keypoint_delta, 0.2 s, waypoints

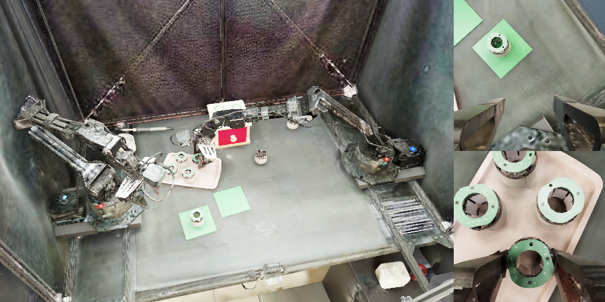R -108 1011 837, -37 92 -13, -33 1 95, 45. L -222 871 573, 35 92 -15, -40 0 -92, 52. Camera 1040, 0 75 66, 100 0 0

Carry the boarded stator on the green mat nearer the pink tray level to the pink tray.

R499497501492498513500498487 L500500500498500496502500504
